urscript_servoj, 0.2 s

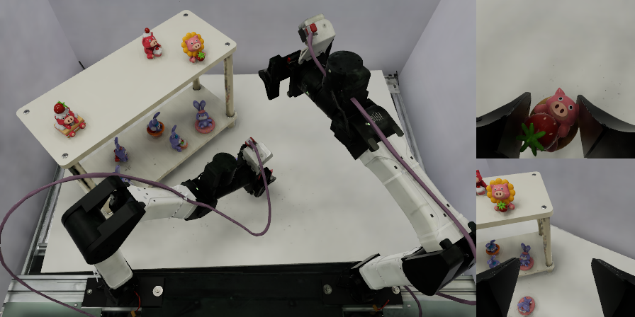R joints 30 80 90 -16 -1 0, 384 -84 418, 86 50 -9, 50 -87 1, 82. L joints -50 97 45 37 5 1, 295 -67 115, 55 -79 -27, -82 -57 0, 54. Camera -165 9 952, 51 0 -86, -1 -100 0
servoj([0.5259, 1.4002, 1.5762, -0.2716, -0.0105, -0.0032]) # right
rq_move(2) # right
servoj([-0.8735, 1.6932, 0.7843, 0.6416, 0.0927, 0.0257]) # left
rq_move(89) # left

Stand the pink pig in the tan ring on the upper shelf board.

rq_move(0) # right
servoj([-0.8761, 1.6960, 0.7868, 0.6518, 0.0909, 0.0246]) # left
rq_move(214) # left
